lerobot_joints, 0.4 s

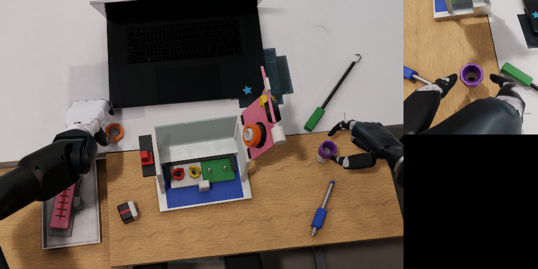R joints -34 -46 23 21 -9 -2 31, 499 -282 73, 1 69 -72, 100 -3 -1, 46, tips 10 88 164, 12 153 179, -5 100 117, -19 108 113, -38 117 111. L joints -77 40 -103 19 -37 30 10, 569 199 46, -2 -23 -97, 100 -9 1, 53, tips 10 95 159, 11 167 162, 26 112 111, 34 109 111, 57 108 108. Camera 117 6 1117, 37 -1 -93, -3 -100 0
{"right_j1.pos": -34.4, "right_j2.pos": -45.8, "right_j3.pos": 23.4, "right_j4.pos": 20.9, "right_j5.pos": -8.7, "right_j6.pos": -2.3, "right_j7.pos": 31.4, "right_grip.pos": 70, "right_thumb_x.pos": 10.4, "right_thumb_y.pos": 87.6, "right_thumb_z.pos": 163.8, "right_index_x.pos": 11.6, "right_index_y.pos": 153.1, "right_index_z.pos": 178.6, "right_middle_x.pos": -4.9, "right_middle_y.pos": 100.5, "right_middle_z.pos": 117.3, "right_ring_x.pos": -19.4, "right_ring_y.pos": 108.3, "right_ring_z.pos": 113.0, "right_little_x.pos": -38.3, "right_little_y.pos": 117.3, "right_little_z.pos": 110.6, "left_j1.pos": -77.1, "left_j2.pos": 40.1, "left_j3.pos": -102.7, "left_j4.pos": 18.6, "left_j5.pos": -36.9, "left_j6.pos": 30.2, "left_j7.pos": 9.7, "left_grip.pos": 82, "left_thumb_x.pos": 9.5, "left_thumb_y.pos": 95.5, "left_thumb_z.pos": 159.3, "left_index_x.pos": 10.6, "left_index_y.pos": 167.5, "left_index_z.pos": 161.8, "left_middle_x.pos": 25.8, "left_middle_y.pos": 112.2, "left_middle_z.pos": 110.9, "left_ring_x.pos": 34.2, "left_ring_y.pos": 108.8, "left_ring_z.pos": 110.7, "left_little_x.pos": 57.4, "left_little_y.pos": 107.8, "left_little_z.pos": 107.6}

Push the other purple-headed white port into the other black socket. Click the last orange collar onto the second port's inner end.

{"right_j1.pos": -34.4, "right_j2.pos": -45.8, "right_j3.pos": 23.4, "right_j4.pos": 20.9, "right_j5.pos": -8.7, "right_j6.pos": -2.3, "right_j7.pos": 31.4, "right_grip.pos": 79, "right_thumb_x.pos": 10.4, "right_thumb_y.pos": 87.8, "right_thumb_z.pos": 163.7, "right_index_x.pos": 11.5, "right_index_y.pos": 152.3, "right_index_z.pos": 178.6, "right_middle_x.pos": -4.9, "right_middle_y.pos": 100.5, "right_middle_z.pos": 117.3, "right_ring_x.pos": -19.4, "right_ring_y.pos": 108.3, "right_ring_z.pos": 113.0, "right_little_x.pos": -38.3, "right_little_y.pos": 117.3, "right_little_z.pos": 110.6, "left_j1.pos": -78.3, "left_j2.pos": 37.7, "left_j3.pos": -109.7, "left_j4.pos": 20.8, "left_j5.pos": -42.0, "left_j6.pos": 27.5, "left_j7.pos": 13.5, "left_grip.pos": 90, "left_thumb_x.pos": 9.6, "left_thumb_y.pos": 95.9, "left_thumb_z.pos": 159.2, "left_index_x.pos": 10.7, "left_index_y.pos": 166.8, "left_index_z.pos": 161.9, "left_middle_x.pos": 25.8, "left_middle_y.pos": 112.2, "left_middle_z.pos": 110.9, "left_ring_x.pos": 34.2, "left_ring_y.pos": 108.8, "left_ring_z.pos": 110.7, "left_little_x.pos": 57.4, "left_little_y.pos": 107.8, "left_little_z.pos": 107.6}
